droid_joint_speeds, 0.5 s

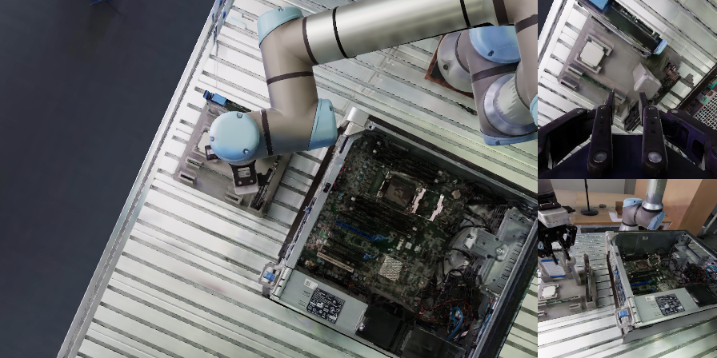R joints 33 -81 104 -113 -91 91, 398 -367 179, -1 0 -100, -55 84 0, 30. Camera 481 -278 1494, -4 -2 -100, -40 92 0

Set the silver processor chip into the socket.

[-0.04, 0.10, -0.02, -0.08, 0.00, 0.31, 0.65]
